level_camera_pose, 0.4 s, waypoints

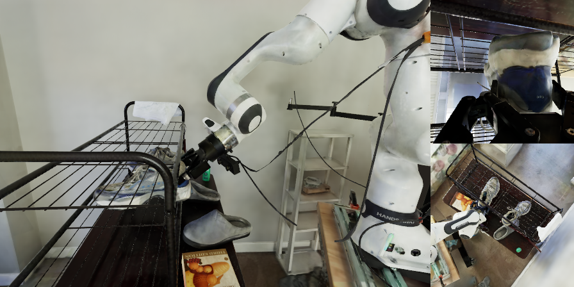R -108 275 584, -75 58 -32, 38 -2 -92, 72. Camera 510, 1 27 96, 100 -5 0
R473569396425558468538498408072

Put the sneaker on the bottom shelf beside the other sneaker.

R468573395425560472534500406033
